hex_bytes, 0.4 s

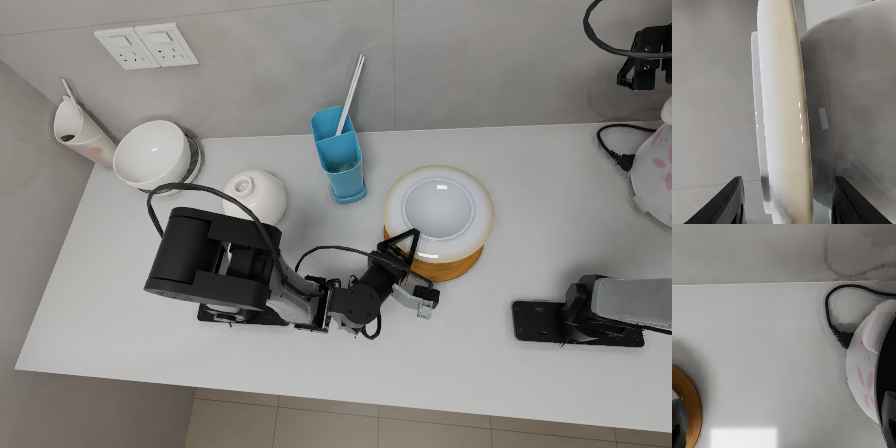R 367 410 364, 2 87 49, 100 1 -6, 98. L 36 622 229, 64 13 76, -9 99 -9, 43. Camera 727, -15 90 40, 99 16 0

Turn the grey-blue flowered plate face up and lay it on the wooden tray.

8008008008008008000007F480A8018008008009DD
